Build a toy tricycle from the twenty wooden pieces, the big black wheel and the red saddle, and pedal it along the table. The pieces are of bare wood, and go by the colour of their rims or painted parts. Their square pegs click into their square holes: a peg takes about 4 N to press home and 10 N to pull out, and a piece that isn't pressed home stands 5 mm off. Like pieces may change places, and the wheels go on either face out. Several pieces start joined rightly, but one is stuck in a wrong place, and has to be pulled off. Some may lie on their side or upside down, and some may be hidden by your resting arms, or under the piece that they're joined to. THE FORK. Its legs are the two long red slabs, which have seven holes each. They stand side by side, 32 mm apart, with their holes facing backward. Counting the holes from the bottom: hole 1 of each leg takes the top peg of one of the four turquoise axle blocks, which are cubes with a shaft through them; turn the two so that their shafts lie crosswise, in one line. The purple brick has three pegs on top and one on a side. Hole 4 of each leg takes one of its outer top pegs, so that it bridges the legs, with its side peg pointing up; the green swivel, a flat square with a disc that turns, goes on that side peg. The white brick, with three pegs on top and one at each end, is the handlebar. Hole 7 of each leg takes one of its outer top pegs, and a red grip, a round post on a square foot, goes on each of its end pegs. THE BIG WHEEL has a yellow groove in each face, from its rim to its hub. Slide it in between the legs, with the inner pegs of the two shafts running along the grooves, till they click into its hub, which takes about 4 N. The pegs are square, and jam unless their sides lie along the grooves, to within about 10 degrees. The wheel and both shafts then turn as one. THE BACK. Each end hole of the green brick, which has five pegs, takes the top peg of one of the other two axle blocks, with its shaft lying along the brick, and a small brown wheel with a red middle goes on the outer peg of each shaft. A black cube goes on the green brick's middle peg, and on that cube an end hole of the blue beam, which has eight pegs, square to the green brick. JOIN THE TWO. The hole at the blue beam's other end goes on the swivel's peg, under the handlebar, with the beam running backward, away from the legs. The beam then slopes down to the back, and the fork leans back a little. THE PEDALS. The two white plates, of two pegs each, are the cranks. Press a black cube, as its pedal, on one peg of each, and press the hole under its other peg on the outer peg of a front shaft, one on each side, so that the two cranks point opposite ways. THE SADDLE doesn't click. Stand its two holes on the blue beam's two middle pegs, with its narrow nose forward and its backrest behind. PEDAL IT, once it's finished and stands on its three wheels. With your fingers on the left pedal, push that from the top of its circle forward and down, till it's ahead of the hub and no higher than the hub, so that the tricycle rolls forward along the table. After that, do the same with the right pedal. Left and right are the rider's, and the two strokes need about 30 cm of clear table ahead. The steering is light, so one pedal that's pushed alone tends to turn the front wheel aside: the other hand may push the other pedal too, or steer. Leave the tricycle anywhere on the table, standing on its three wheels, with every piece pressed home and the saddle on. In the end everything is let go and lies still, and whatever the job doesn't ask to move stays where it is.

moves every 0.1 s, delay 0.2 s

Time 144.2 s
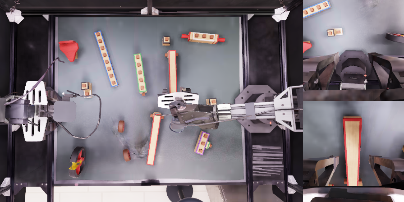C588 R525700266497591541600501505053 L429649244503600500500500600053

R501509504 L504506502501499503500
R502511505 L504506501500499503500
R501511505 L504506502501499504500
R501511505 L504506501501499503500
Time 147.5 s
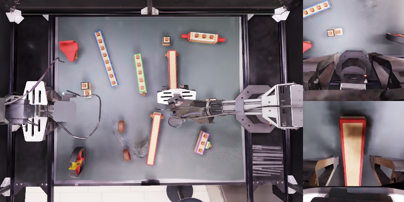C588 R525710270498591542600500505053 L429649244503600500500500600053

L504506502501499503500
L504506501501499503500
L504506501501499503500
L504506502501499503500
L504506501500499503500
R500499500500500500460 L504506501500499503500
R500500500500500500460 L504506501501499503500
R500500500500500500460 L504506501501499503500
R500500500500500500470 L504506501501499504500
R500500500500500500470 L503506501500499504500
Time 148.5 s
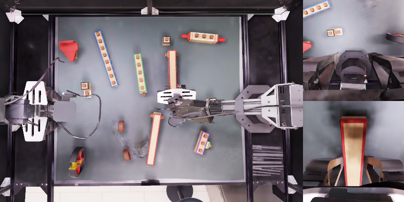C588 R525710270498591542600500504031 L429649244503600500500500600053

R500500500500500500470 L504506501500499503500
L504506502501499503500
L504506502501499503500
L504506501501499503500
L503506501500499504500
L504506502501499503500
L504506502501499503500
L504506501500499503500
L504506501500499503500
L504506502501499504500
L504506501501499504500
L504506501501499503500
L504506501500499503500
L504506502501499503500
L504506502501499503500
L503506501500499504500
L504506501500500503500
L504506502501499503500
L504506502501499503500
L504506501501499504500
L504506501500499503500
L504506501500499503500
L504506501501499504500
L504506502501499504500
L504506502501499503500
L504506502501499503500
R500495500 L504506501500499503500
R500489500 L503506501500499503500
R500477501500501501490 L504506501501499503500
R499466502500502502490 L504506502501499504500
R499466506499508504490 L504506502501499504500
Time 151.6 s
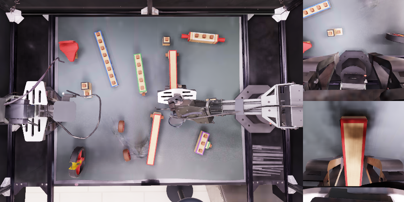C588 R526710270499591542600499504031 L429649244503600500500500600053

R500471510498513506490 L504506502501499504500
R502478514498518506490 L504506501500499503500
R502481515498520507490 L504506501500499503500
R503484514498521507490 L504506501501499503500
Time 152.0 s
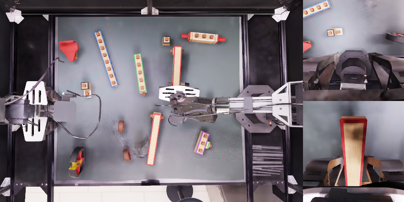C588 R528702272502591541600501494031 L429649244503600500500500600053

R504484514498521508490 L504506501501499503500
R504484513498520508490 L504506502501499503500
R504485513498520508490 L503506501500499504500
R503485513497520508490 L504506502501499504500
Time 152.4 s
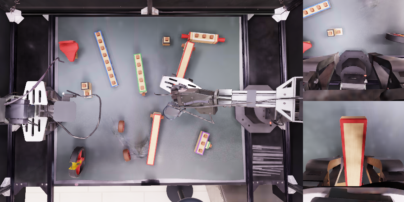C588 R531699277507592537595506468031 L429649244503600500500500600053

R504485513498521507490 L504506502501499503500
R504485512498521507490 L504506501501499503500
R504486511498520507490 L504506501500499503500
R504486512498520507490 L504506501500499503500
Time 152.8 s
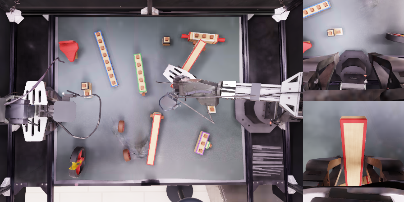C588 R534697282510594533583510445031 L429649244503600500500500600053

R504486512498520507490 L504506501501499503500
R504487511498520507490 L504506502501499503500
R504487511499521507490 L504506502501499503500
R504487510499521506490 L504506502501499504500
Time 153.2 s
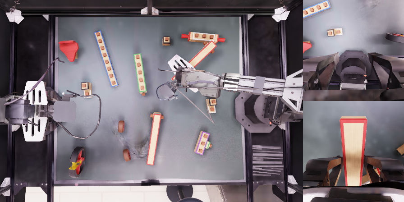C588 R537695285513595528569512429031 L429649244503600500500500600053

R504487510499520506490 L504506502501499504500
R504488509498520506490 L504506501500499503500
R504488510499520507490 L504506501500499503500
R503488510499520506490 L504506501501499503500
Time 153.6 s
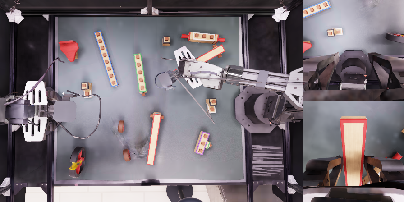C588 R541694289516596522545513412031 L429649244503600500500500600053

R504488510499520506490 L504506501501499504500
R504489509499520506490 L504506501500499503500
R504489509499519506490 L503506501500499504500
R503489509499519505490 L504506502501499503500
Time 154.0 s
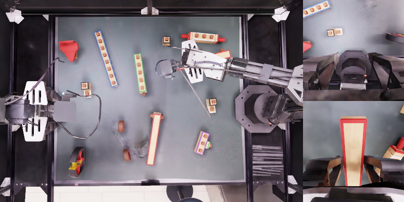C588 R544693291517597517525512404031 L429649244503600500500500600053

R503489509499520505490 L504506502501499503500
R504490509499520505490 L504506501501499503500
R503491508499520505490 L503506501500499504500
R504491508499520505490 L504506501500499503500
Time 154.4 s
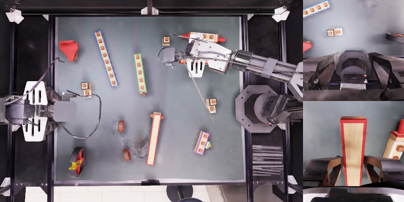C588 R547692294518598510497511401031 L429649244503600500500500600053

R503490508499519505490 L504506501501499503500
R503491509499519505490 L504506501501499503500
R503490508499520505490 L504506502501499503500
R504491508499520504490 L504506501500499503500
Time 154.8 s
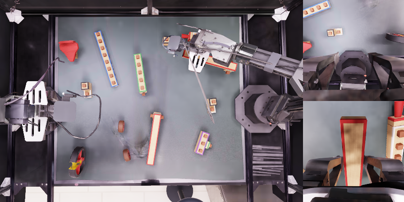C588 R551692297518598503473508404031 L429649244503600500500500600053

R503491508500520504490 L504506502501499504500
R502492509500519504490 L504506501500499503500
R502492509499519504490 L504506502501499504500
R503492508499519504490 L504506501501499504500
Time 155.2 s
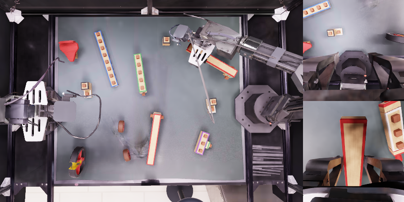C588 R553692298516599498453506412031 L429649244503600500500500600053

R503493508499520503490 L504506501501499504500
R503493509499520503490 L504506501500499503500
R503494508499519503490 L504506501500499503500
R503495508499519503490 L504506502501499503500
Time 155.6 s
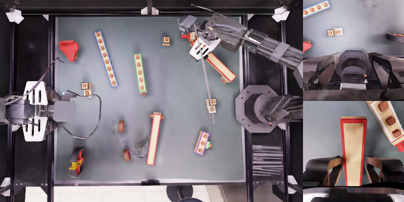C588 R556692301514599491431503428031 L429649244503600500500500600053

R503495508499519503490 L504505502501499503500
R504496507498519502490 L504506502501499504500
R504497507498520502490 L503506501500499503500
R504498508498520501490 L504506501500499503500
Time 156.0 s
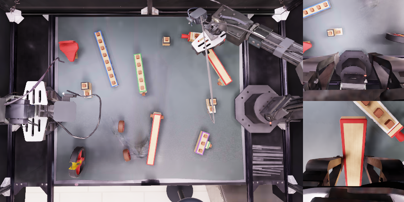C588 R558692303511599487417501444031 L429649244503600500500500600053

R504499508497519501490 L504506502501499503500
R504500506497519501490 L504506502501499504500
R504500507497520501490 L504506502501499503500
R504501507497519501490 L504506502501499503500
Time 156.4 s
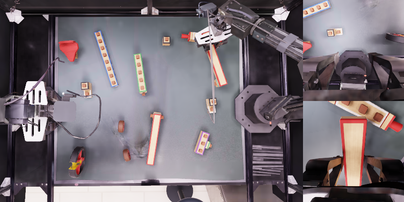C588 R561692305507598482406500466031 L429649244503600500500500600053

R504501506497517501490 L504506501500499504500
R502500504498512501490 L503506501500499504500
R502501504498512500490 L504506501501499503500
R503502504497514500490 L504506501501499503500
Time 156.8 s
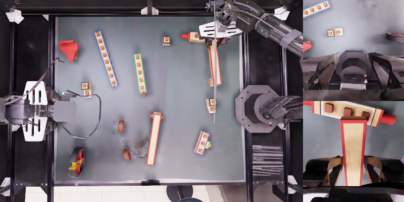C588 R563693307501597477400499490031 L429649244503600500500500600053

R503502503498511500490 L504506502501499503500
R503501503498508500490 L504506501500499503500
R501501501499506500490 L504506501501499503500
R500500501499504501490 L504506502501499503500
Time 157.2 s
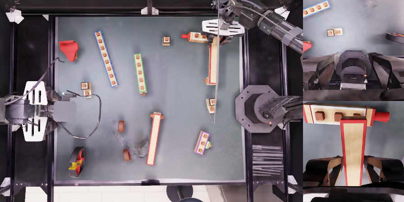C588 R565693308499597475400500504031 L429649244503600500500500600053

L504506501500499503500
L504506501500499503500
L504506502501499503500
L504506502501499504500
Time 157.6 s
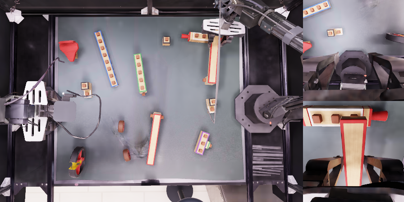C588 R565694309498597474400500509031 L429649244503600500500500600053

L504506501501499503500
L504506501500499503500
L504506501500499503500
L504506502501499503500
L504506502501499503500
L503506502501499504500
L504506501500499503500
L504506501500499503500
L504506501501499503500
L504506502501499503500
L504506502501499503500
L503506501500499504500
L503506501500499504500
L504506501501499503500
L504506501501499503500
L504506502501499504500
L504506501500499503500
L504506502501499504500
L504506502501499503500
L504506502501499503500
R501503502 L503506501500499504500
R502507502499499499490 L504506501500499503500
R503510503 L503506501501499503500
R502511502 L504506502501499503500
R500509501 L504506502501499503500
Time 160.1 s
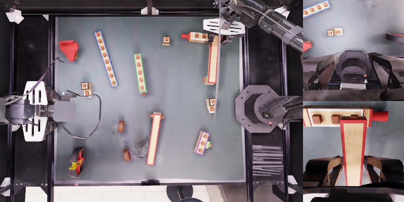C588 R565694309497596473400499508031 L429649244503600500500500600053

R501508501 L504506501500499504500
R501510499 L504506502501499504500
R501510499 L504506501501499503500
R501510499 L504506501501499503500
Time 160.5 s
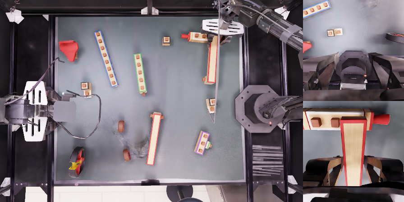C588 R565697310497596473400499508031 L429649244503600500500500600053

R502508499 L504506501500499503500
R502507499 L504506501500499503500
R501505499 L504506501501499504500
R502504498 L504506502501499503500
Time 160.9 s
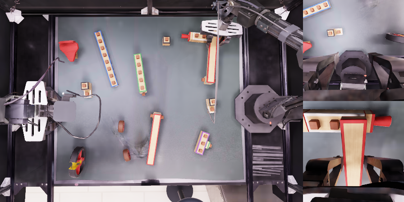C588 R565699310497596473400499508031 L429649244503600500500500600053

R502504499 L504506502501499504500
R501503498 L504506502501499503500
R501503498 L503506501500499504500
R501503499 L504506501500499503500
R501503499 L504506502501499504500
R501503499 L504506502501499503500
R501503499 L504506501501499503500
R501503498 L504506502501499503500
R501503498 L504506501500499503500
R501503498 L503506501500499504500
R501503499 L504506501501499503500
R501503499 L504506502501499504500
R501503499 L504506502501499503500
R501503499 L504506502501499504500
R501502499 L504506501500500503500
R501502499 L504506501500499503500
R501503499 L504506502501499503500
R501502499 L504506501501499503500
R501502499 L504506502501499503500
R501502499 L504506501501499503500
R501502499 L504506502501499503500
R501502499 L504506501500499503500
R501502498 L504506501500499503500
R501502498 L503506501501499504500
R502501497 L503506501501499504500
R502501497 L504506502501499503500
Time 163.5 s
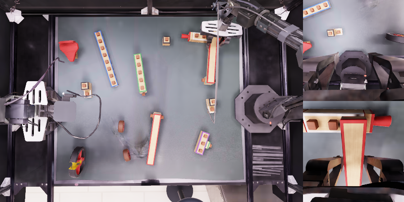C588 R565699309498596473400500508031 L429649244503600500500500600053

R502501498 L504506502501499503500
L504506501500499503500
L503506501500499504500
L504506502501499503500
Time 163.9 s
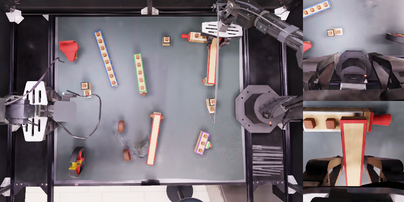C588 R566700309498596472400500508031 L429649244503600500500500600053

L504506501501499503500
L504506501501499503500
L504506501500499503500
L504506501500499503500
L504506502501499503500
L503506502501499504500
L503506502501499504500
L503506501500499504500
L504506501500499503500
L504506501501499503500
L504506501501499503500
L504506502501499503500
L504506502501499504500
L504506502501499503500
L504506501500499503500
L504506501500499503500
L504506501501499503500
L504506501501499503500
L504506502501499503500
L503506501500499504500
L504506501500499503500
R500502500 L504506501501499503500
R499504502 L504506502501499503500
R498506501 L504506502501499503500
R498508501 L503506501500499504500
R498510501 L503506501500499504500
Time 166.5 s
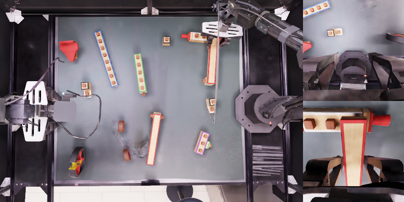C588 R566700309498596473400500508031 L429649244503600500500500600054

R499510501 L504506502501499503500
R499509499 L504506502501499503500
R499508499 L504506501501499503500
R500507498 L504506502501499503500
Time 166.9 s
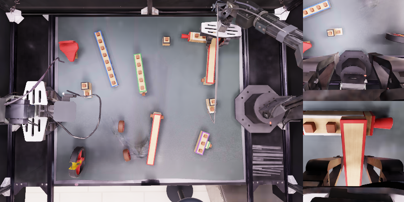C588 R565702310497596474400500508031 L429649244503600500500500600054

R501508497 L503506501500499504500
R501507497 L504506501500499503500
R501506497 L504506502501499503500
R501506497 L504506501501499503500
